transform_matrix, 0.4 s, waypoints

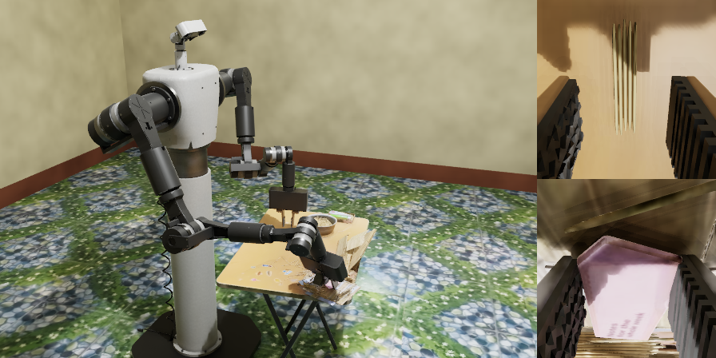R 641 -277 28, 16 44 -88, -94 34 0, 29. L 394 57 48, 1 -1 -100, 99 11 1, 28. Camera 938 -1681 895, -32 88 -34, 94 34 0
right matrix: -0.300 -0.940 0.161 0.641 -0.829 0.341 0.444 -0.277 -0.473 0.000 -0.881 0.028; gripper: 0.029
left matrix: -0.106 0.994 0.007 0.394 0.994 0.106 -0.007 0.057 -0.008 0.006 -1.000 0.048; gripper: 0.028

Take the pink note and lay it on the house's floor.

right gripper: 0.042
left matrix: -0.108 0.994 0.005 0.395 0.994 0.108 -0.009 0.054 -0.009 0.004 -1.000 0.038
